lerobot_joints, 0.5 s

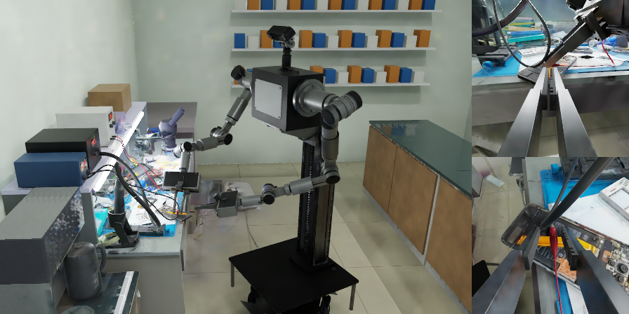R joints 129 -96 -105 -53 38 58 -50, 605 -17 30, 40 59 -70, 83 -56 0, 26. L joints -67 -110 120 -81 25 -8 4, 531 27 47, 84 -52 -17, -53 -85 0, 3. Torso joints 666. Base. Camera 1133 1514 861, -44 -83 -34, -88 47 0
{"right_j1.pos": 128.6, "right_j2.pos": -95.7, "right_j3.pos": -104.7, "right_j4.pos": -52.8, "right_j5.pos": 37.9, "right_j6.pos": 58.4, "right_j7.pos": -50.0, "right_grip.pos": 28, "left_j1.pos": -67.1, "left_j2.pos": -109.8, "left_j3.pos": 119.7, "left_j4.pos": -81.4, "left_j5.pos": 25.2, "left_j6.pos": -8.1, "left_j7.pos": 3.6, "left_grip.pos": 3, "t1.pos": 665.8, "forward.pos": 0.0, "left.pos": 0.0, "turn_left.pos": 0.0}

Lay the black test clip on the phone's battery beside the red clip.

{"right_j1.pos": 128.4, "right_j2.pos": -93.2, "right_j3.pos": -104.0, "right_j4.pos": -60.0, "right_j5.pos": 36.8, "right_j6.pos": 66.0, "right_j7.pos": -46.5, "right_grip.pos": 27, "left_j1.pos": -67.1, "left_j2.pos": -109.8, "left_j3.pos": 119.7, "left_j4.pos": -81.4, "left_j5.pos": 25.2, "left_j6.pos": -8.1, "left_j7.pos": 3.6, "left_grip.pos": 3, "t1.pos": 665.8, "forward.pos": -0.2, "left.pos": 0.0, "turn_left.pos": 0.0}
